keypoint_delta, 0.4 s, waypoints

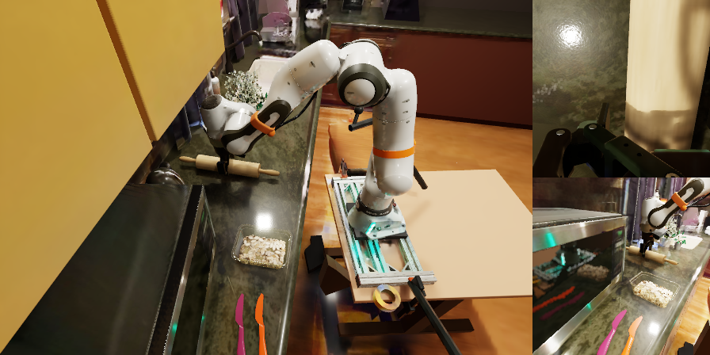R -152 813 831, 6 99 16, -19 17 -97, 88. Camera 841, 0 73 69, 100 0 0

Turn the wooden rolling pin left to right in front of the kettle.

R499502500496500502491501503
